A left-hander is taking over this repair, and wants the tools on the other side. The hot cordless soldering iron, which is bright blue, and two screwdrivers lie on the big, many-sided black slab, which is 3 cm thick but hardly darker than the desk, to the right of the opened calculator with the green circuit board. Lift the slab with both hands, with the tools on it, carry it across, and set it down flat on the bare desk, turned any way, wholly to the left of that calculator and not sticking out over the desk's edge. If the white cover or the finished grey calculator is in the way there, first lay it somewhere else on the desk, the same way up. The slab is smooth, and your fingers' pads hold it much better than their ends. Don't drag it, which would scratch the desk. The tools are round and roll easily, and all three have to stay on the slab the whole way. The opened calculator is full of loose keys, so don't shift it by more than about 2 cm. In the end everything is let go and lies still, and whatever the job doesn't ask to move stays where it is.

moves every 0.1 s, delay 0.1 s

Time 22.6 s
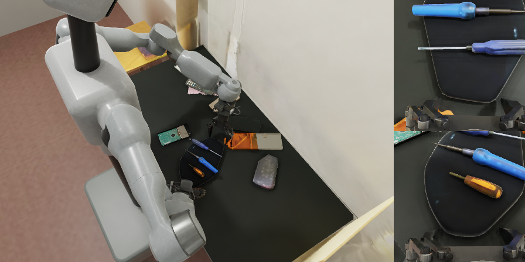C558 R498820376512581558598500480089e490678287 L527819430485593466419509558090e464719496

R500502506 L497502496
R501501505 L496501495
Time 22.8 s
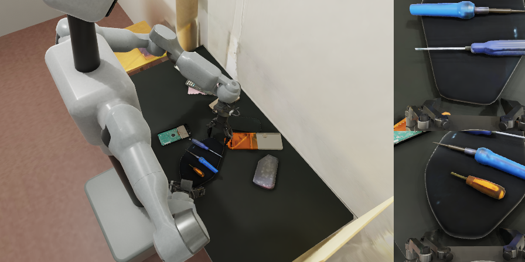C558 R497821378512581558598500480089e492679288 L527820430486593466419508558090e464720496

R502500506 L495501493
R502499507 L495501494
